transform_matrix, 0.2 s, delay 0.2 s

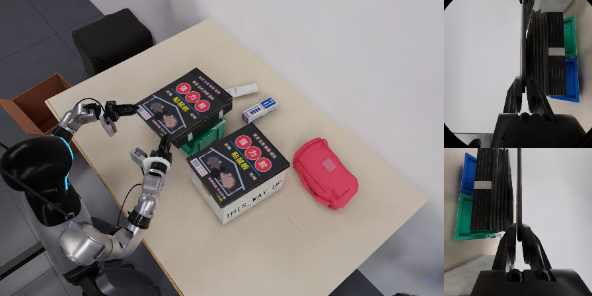R 348 70 173, 69 72 -2, 2 0 100, 7. L 322 226 173, 89 -46 -2, -2 1 -100, 7. Camera 90 -581 1151, 32 45 -84, 82 -58 0
right matrix: -0.720 0.022 0.694 0.348 0.694 0.000 0.720 0.070 0.016 1.000 -0.015 0.173; gripper: 0.007
left matrix: -0.464 -0.015 0.886 0.322 -0.886 0.007 -0.464 0.226 0.001 -1.000 -0.017 0.173; gripper: 0.007

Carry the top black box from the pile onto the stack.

right matrix: -0.732 0.005 0.681 0.347 0.681 0.002 0.732 0.091 0.002 1.000 -0.005 0.160; gripper: 0.046
left matrix: -0.442 -0.009 0.897 0.320 -0.897 0.003 -0.442 0.247 0.002 -1.000 -0.010 0.158; gripper: 0.047
